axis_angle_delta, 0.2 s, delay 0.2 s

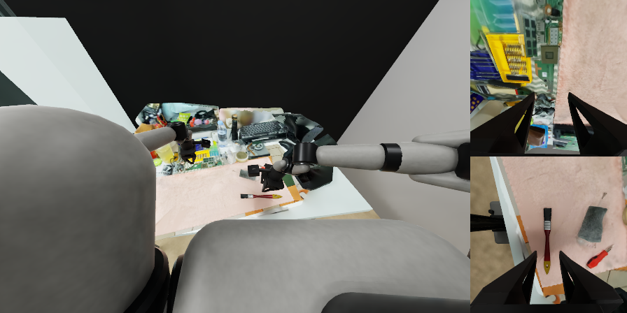R 368 -65 91, 2 30 -95, 100 -1 2, 39. L 545 290 81, 4 1 -100, -97 -23 -4, 56. Base. Camera 63 61 591, 70 0 -72, 0 -100 0

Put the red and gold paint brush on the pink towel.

right position: 0.0 -0.2 0.0; rotation: -0.54 0.58 -0.61 0.6; gripper: 3.9
left position: 0.0 0.0 0.0; rotation: -0.74 0.61 -0.29 0.1; gripper: 5.6
